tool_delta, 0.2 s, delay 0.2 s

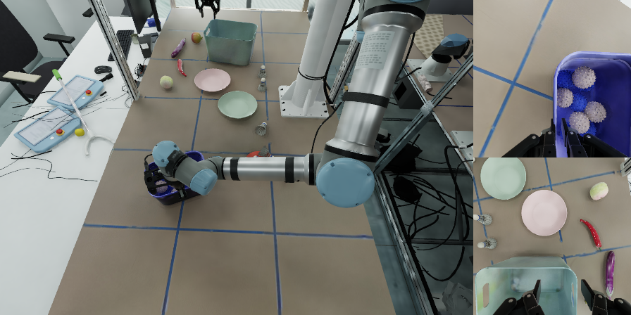R -154 672 1469, 0 100 1, -98 0 22, 70. L -210 859 449, -6 99 14, -36 -16 92, 15. Camera 988, 1 82 58, 100 -1 0

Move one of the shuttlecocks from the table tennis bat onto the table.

R500500500500500500499 L484504450500500500555
